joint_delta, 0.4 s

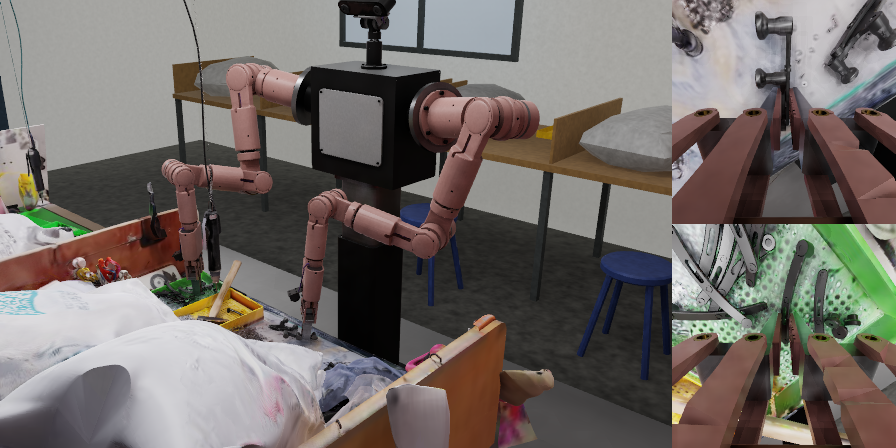R joints -80 110 115 -102 -15 108 36, 383 -301 33, -5 -1 -100, -76 -65 5, 7. L joints -100 -116 148 -84 5 97 -36, 327 80 20, 8 -7 -99, -60 -80 1, 7. Torso joints 155. Base. Camera 1338 1170 852, -67 -66 -34, -70 72 0

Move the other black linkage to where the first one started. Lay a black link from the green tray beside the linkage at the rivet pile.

R473509511390533547480493 L496503502448495552508493 B500500500
